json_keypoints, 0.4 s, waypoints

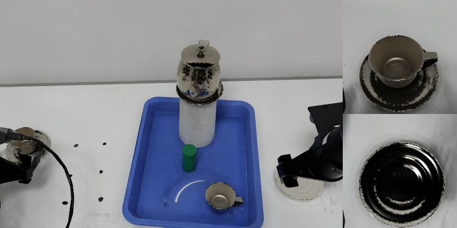R 376 -249 61, 35 5 -94, 15 -99 0, 96. L 446 334 49, 81 -16 -57, -20 -98 0, 99. Camera 13 -1 620, 68 1 -73, -1 -100 -3
{"right": {"points": [334.2, -255.2, 173.5, 367.7, -191.5, 61.2, 384.7, -306.6, 61.3]}, "left": {"points": [349.1, 352.9, 116.9, 434.3, 275.2, 48.6, 457.6, 392.1, 48.7]}}

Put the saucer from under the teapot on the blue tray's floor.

{"right": {"points": [352.3, -252.9, 125.6, 386.0, -188.6, 13.4, 403.0, -304.6, 13.3]}, "left": {"points": [349.1, 352.9, 117.0, 434.2, 275.0, 48.6, 457.7, 392.4, 48.9]}}
